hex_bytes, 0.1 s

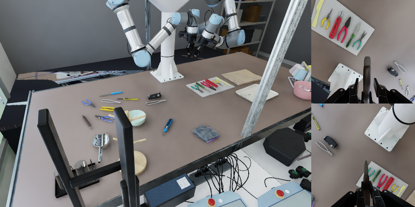R 272 473 1390, 0 100 0, 47 0 88, 17. L 317 479 1368, -30 94 16, -48 0 -88, 43. Camera 789, 0 56 83, 100 0 0

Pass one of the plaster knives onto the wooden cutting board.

800800800800800800FFF800800800800800800F8D
